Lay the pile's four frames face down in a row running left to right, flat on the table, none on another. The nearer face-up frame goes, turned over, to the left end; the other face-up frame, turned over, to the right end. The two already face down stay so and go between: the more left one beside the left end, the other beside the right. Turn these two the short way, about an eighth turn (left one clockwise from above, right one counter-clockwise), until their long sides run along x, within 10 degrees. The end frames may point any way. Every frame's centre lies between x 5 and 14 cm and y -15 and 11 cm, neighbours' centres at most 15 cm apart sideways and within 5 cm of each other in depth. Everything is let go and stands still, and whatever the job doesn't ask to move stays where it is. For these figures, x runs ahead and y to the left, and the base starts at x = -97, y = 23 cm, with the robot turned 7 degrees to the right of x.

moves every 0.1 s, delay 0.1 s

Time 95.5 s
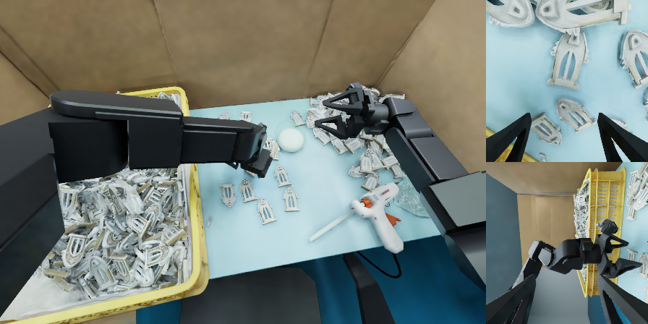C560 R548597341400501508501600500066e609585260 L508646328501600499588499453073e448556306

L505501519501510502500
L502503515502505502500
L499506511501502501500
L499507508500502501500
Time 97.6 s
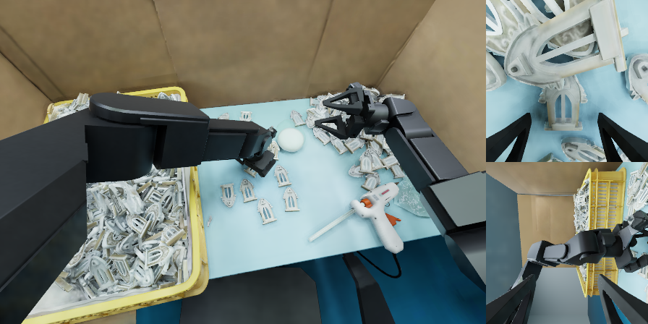C560 R548597341400501508501600500066e609585260 L510657334500600500580500440073e458559305

L500507500
L500504500
hold
hold
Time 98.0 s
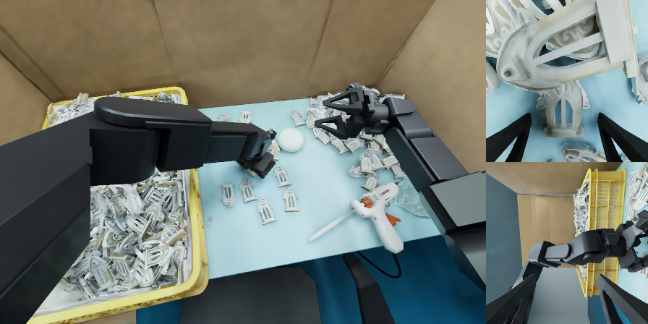C560 R548597341400501508501600500066e609585260 L510658334500600499580500440073e459560305

hold
L500500500500500500460
L500500500500500500460
L500501499499500500461
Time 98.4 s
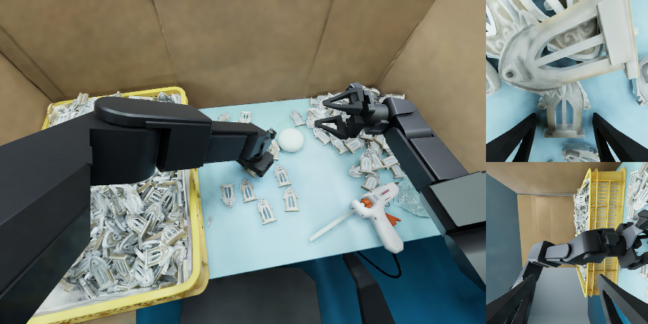C560 R548597341400501508501600500066e609585260 L510658334500600500580500439041e459560305

L499501500500499500481
L498501500500499500489
L499500499499500500489
L499500499499500500489
L502499491
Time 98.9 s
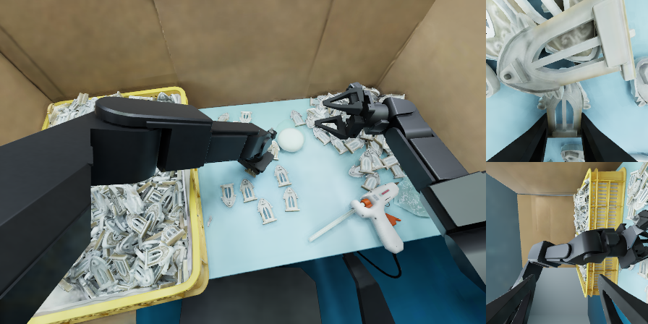C560 R548597341400501508501600500066e609585260 L510658334500600500579500439034e459560305

L506497481
L509489474499498499490
L512481471498498498490
L509481481499492498490
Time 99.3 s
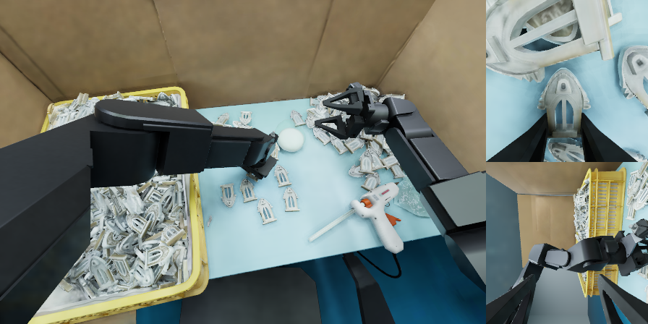C560 R548597341400501508501600500066e609585260 L512657327498600500583502444034e458561304

L509486489500486498490
L510491490499483497490
L511496487498484497490
L512496488499484497490
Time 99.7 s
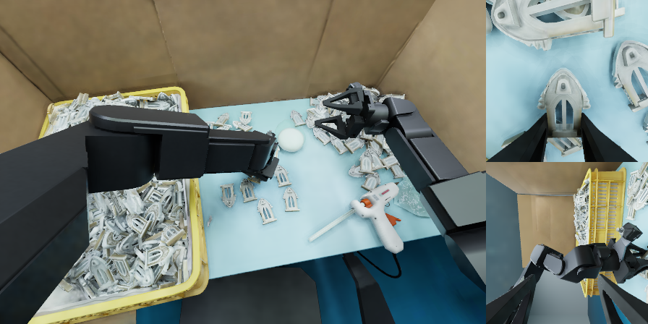C560 R548597341400501508501600500066e609585260 L512655325497600500594503465034e457564303

L515494490500483497490
L519493489499484496490
L519493489499484496490
L516494490499483497490
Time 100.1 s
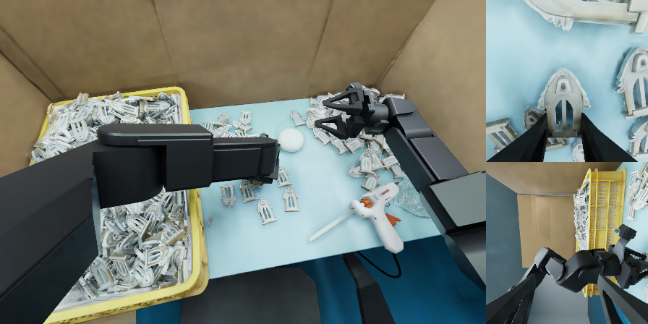C560 R548597341400501508501600500066e609585260 L514655322497600501600503491034e458569299

L515494491499483497490
L513495494499491497490
L512495494499490497490
L509494496500485498490
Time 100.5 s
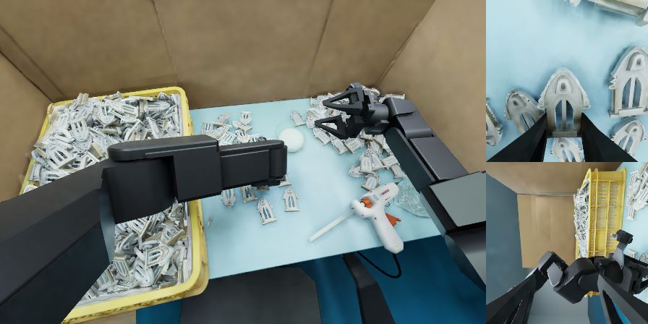C560 R548597341400501508501600500066e609585260 L516654320497600501600503510034e460574295

L511496495499490497490
L511497494499493497490
L506495499500490498490
L505496499499493498490
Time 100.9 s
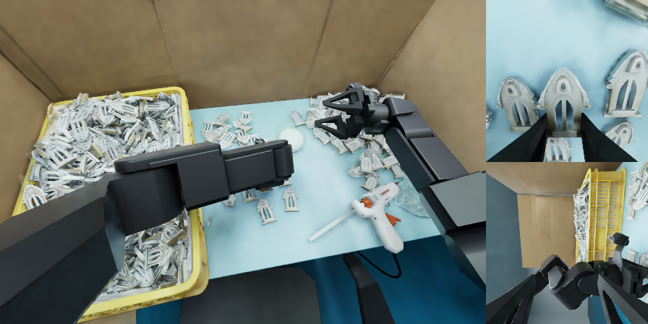C560 R548597341400501508501600500066e609585260 L518654318498600501597501524034e461578293

L506497499
L504495502
L503495503
L503495503
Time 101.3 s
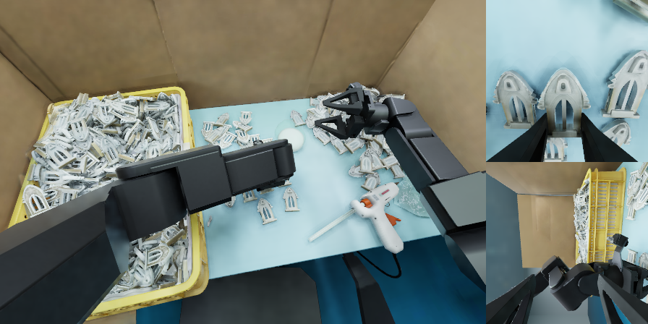C560 R548597341400501508501600500066e609585260 L519654317499600500597501526034e461579291

L503495503
L503496502
L503496502
L502496502
L501497502
L500497502
L500498501
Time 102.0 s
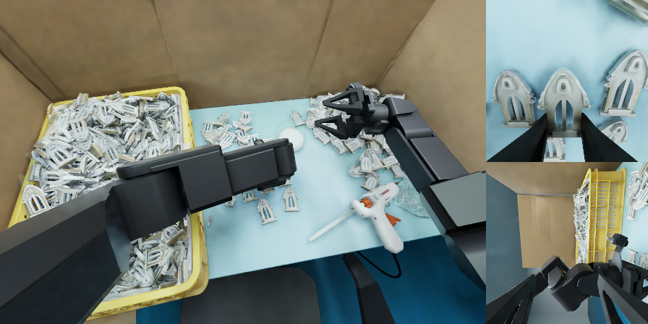C560 R548597341400501508501600500066e609585260 L520654318500600500597501526034e461579291

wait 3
L501503500
L502505499500501499490
L501506498
L500508497
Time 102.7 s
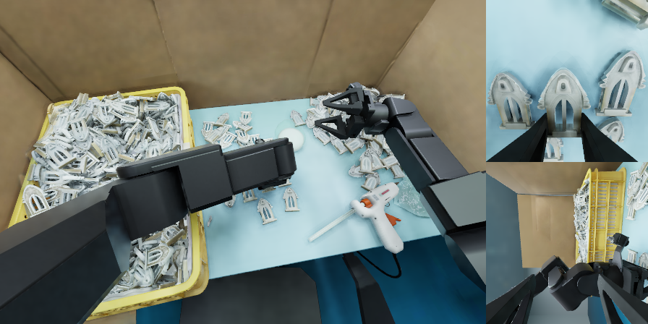C560 R548597341400501508501600500066e609585260 L521654318501600500597499525034e462579291

L499510497
L499511495
L499512494
L499509495
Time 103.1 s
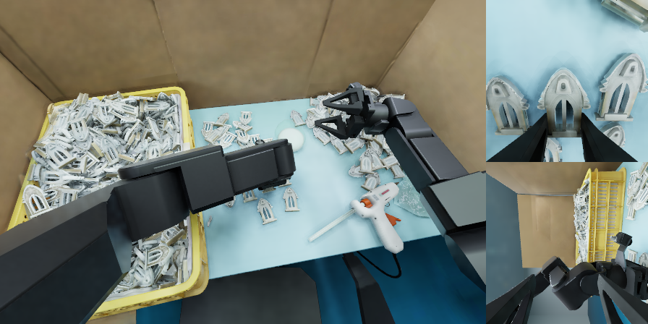C560 R548597341400501508501600500066e609585260 L521656318502600500597498525034e462579291

L499506496
L499504496
L499504496
L499504496
L499504496
L499503497
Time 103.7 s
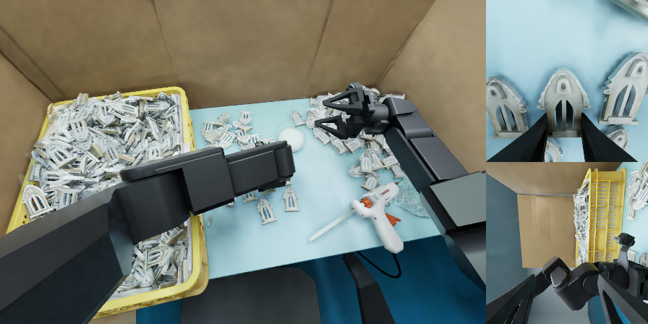C560 R548597341400501508501600500066e609585260 L520657318501600499597499525034e463580291

hold
hold
hold
L500499500500500500520
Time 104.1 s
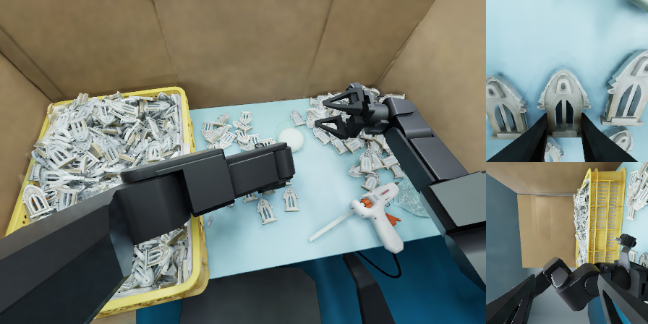C560 R548597341400501508501600500066e609585260 L520658317501600499597499525034e463580290

L500498500500500500520
L500493500500500500516
L501487500
L501477501
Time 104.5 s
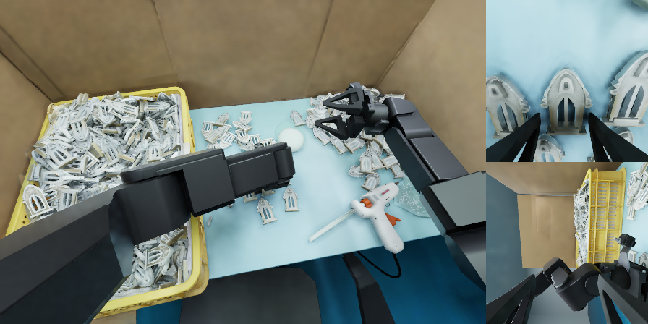C560 R548597341400501508501600500066e609585260 L520657316499600498596501527052e462579291

L502469503
L498458505505509499500
L490454504507514500500
L486459501509518500500
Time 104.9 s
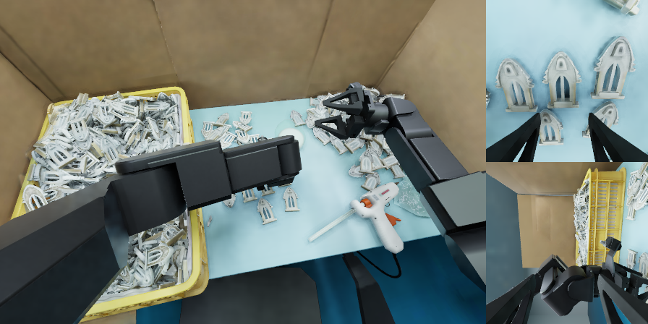C560 R548597341400501508501600500066e609585260 L520645316500600501598500519052e459575295

L488465499509519500500
L488471495508519500540
L488471495508519500540
L488474496507516500536
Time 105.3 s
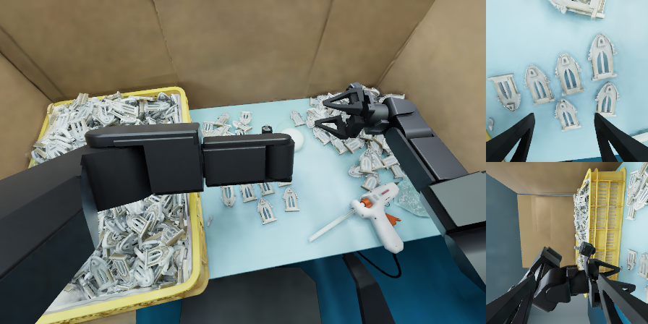C560 R548597341400501508501600500066e609585260 L517634315501599512600499495084e452566301

L489478497506514501516
L492487497503508501507
L493493499501503500500
L494497500
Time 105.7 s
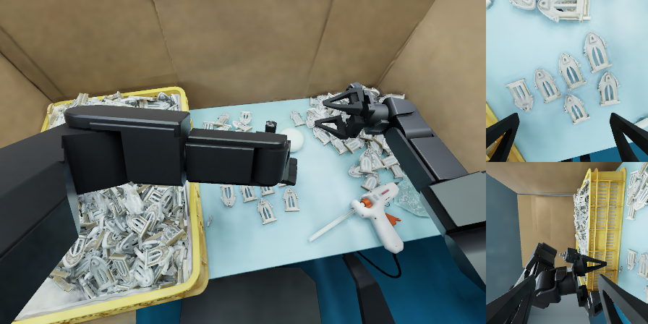C560 R548597341400501508501600500066e609585260 L516629314503599516599500483099e449561303

L493497500
L494497500
L495497500
L495498501
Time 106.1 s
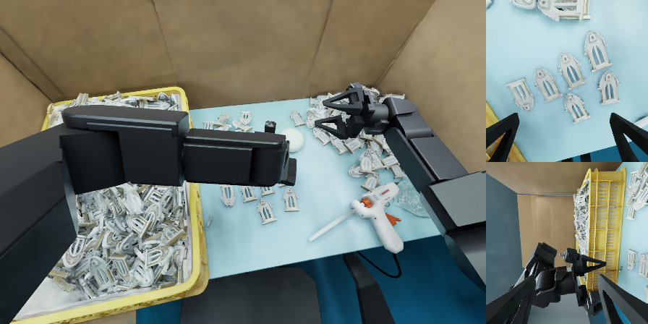C560 R548597341400501508501600500066e609585260 L515629314503599516599500483099e448561303

L498498501
L499497501
L500498500
hold
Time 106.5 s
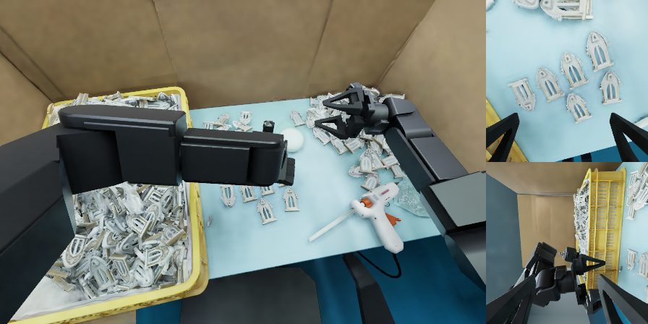C560 R548597341400501508501600500066e609585260 L514628314503599516599500483099e447561303

hold
hold
hold
hold
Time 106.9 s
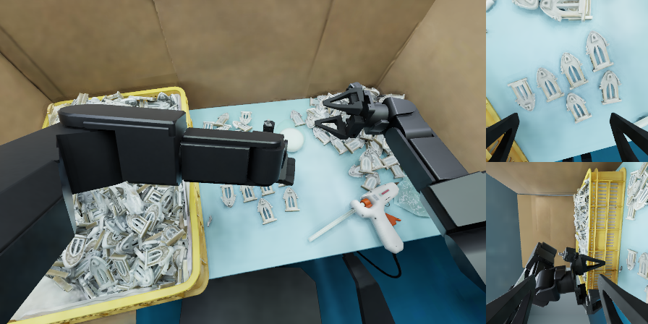C560 R548597341400501508501600500066e609585260 L514628314503599516599500483099e447561303

hold
hold
hold
hold
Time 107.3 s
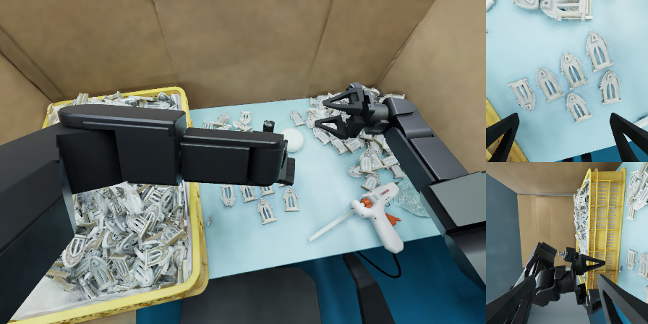C560 R548597341400501508501600500066e609585260 L514628314503599516599500483099e447561303

hold
hold
hold
hold
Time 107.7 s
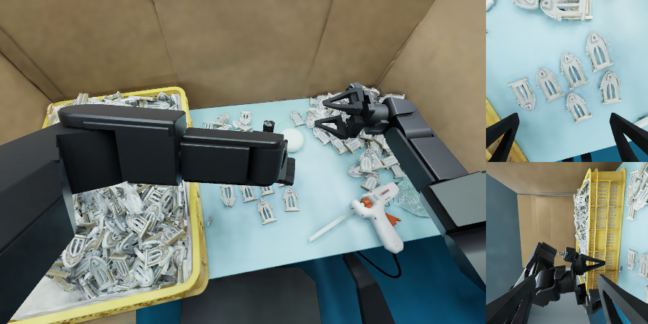C560 R548597341400501508501600500066e609585260 L514628314503599516599500483099e447561303

done
